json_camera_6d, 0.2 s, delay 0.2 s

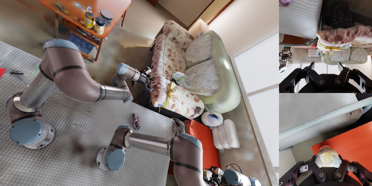R 515 648 859, -45 41 79, 57 -55 61, 82. L 117 -63 875, 78 31 55, 3 -88 46, 88. Camera 801, 45 -41 -79
{"right": {"position": [0.515, 0.648, 0.859], "rotation": [-0.684, -0.729, -0.018, 0.571, -0.551, 0.609], "gripper": 0.082}, "left": {"position": [0.117, -0.063, 0.875], "rotation": [-0.628, 0.347, 0.696, 0.026, -0.885, 0.465], "gripper": 0.088}}

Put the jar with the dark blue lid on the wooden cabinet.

{"right": {"position": [0.512, 0.651, 0.863], "rotation": [-0.685, -0.728, -0.020, 0.569, -0.552, 0.609], "gripper": 0.043}, "left": {"position": [0.117, -0.063, 0.875], "rotation": [-0.628, 0.348, 0.696, 0.028, -0.884, 0.466], "gripper": 0.088}}
